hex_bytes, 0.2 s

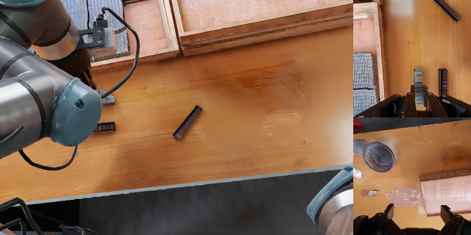R 379 301 353, 1 88 48, -100 0 2, 88. L -236 659 353, 0 100 0, 10 0 -100, 17. Camera 713, -8 91 40, 100 9 0

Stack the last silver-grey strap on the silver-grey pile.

8008008008008008000008027FE86D800800800ECB
